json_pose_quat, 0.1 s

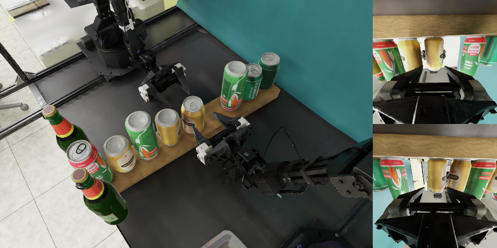R 18 -31 127, 4 99 -13, -100 4 -2, 63. L 14 84 124, 2 -99 -14, 100 1 5, 63. Camera -245 -313 699, 32 45 -83, 79 -62 -3
{"right": {"position": [0.018, -0.031, 0.127], "rotation": [0.482, -0.526, 0.536, 0.450], "gripper": 0.063}, "left": {"position": [0.014, 0.084, 0.124], "rotation": [0.478, 0.542, 0.528, -0.446], "gripper": 0.063}}

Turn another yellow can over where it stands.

{"right": {"position": [-0.018, -0.035, 0.128], "rotation": [0.480, -0.526, 0.542, 0.446], "gripper": 0.064}, "left": {"position": [-0.014, 0.095, 0.129], "rotation": [0.465, 0.547, 0.520, -0.463], "gripper": 0.064}}
